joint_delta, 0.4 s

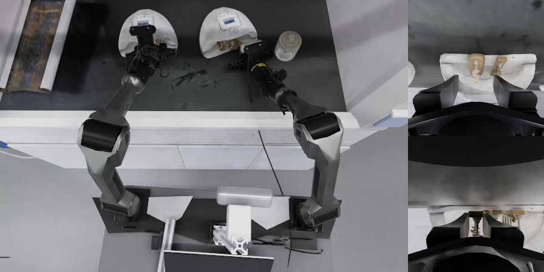R joints 22 127 -83 -1 -17 2, 571 -72 25, 86 34 -37, -37 93 1, 18. L joints -11 109 -83 31 28 -43, 520 249 74, 71 11 -70, -16 99 0, 55. Camera -44 40 852, 31 2 -95, 5 -100 0

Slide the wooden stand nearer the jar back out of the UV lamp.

R501420654505417493489 L500500500500500500501
